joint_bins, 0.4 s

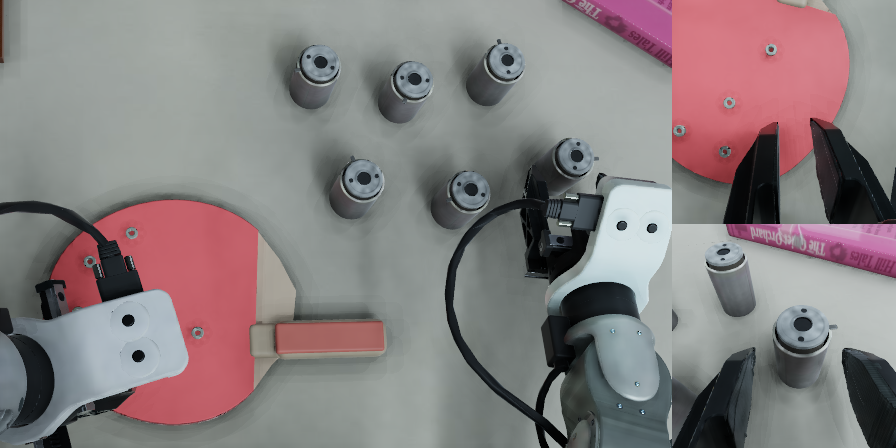R joints -12 -24 -24 -7 20 41 10, 348 -300 42, 91 -9 -40, -11 -99 -2, 47. L joints -60 44 -43 -32 -61 82 -10, 224 17 51, 13 -48 -87, -97 -24 -1, 17. Camera 147 -3 733, 24 -17 -96, -6 -98 16

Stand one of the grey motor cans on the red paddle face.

117 128 132 147 124 119 128 128 109 106 106 163 136 115 128 49
